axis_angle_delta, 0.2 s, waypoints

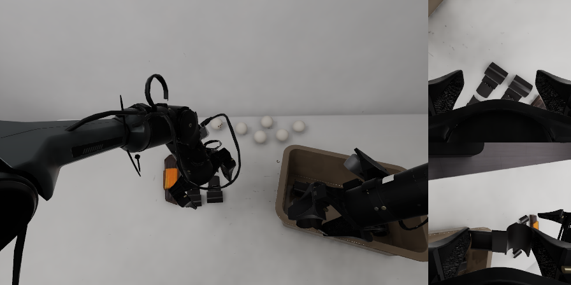R 190 -133 181, 11 56 -82, 12 81 57, 79. L 299 49 104, 2 -24 -97, -58 79 -21, 93. Camera 17 31 586, 66 1 -75, 0 -100 -2

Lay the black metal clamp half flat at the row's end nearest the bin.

right position: -0.7 3.0 4.7; rotation: 0.80 -0.58 0.18 20.1; gripper: 6.8
left position: -4.9 -3.2 5.1; rotation: -0.82 0.51 0.25 20.6; gripper: 9.4
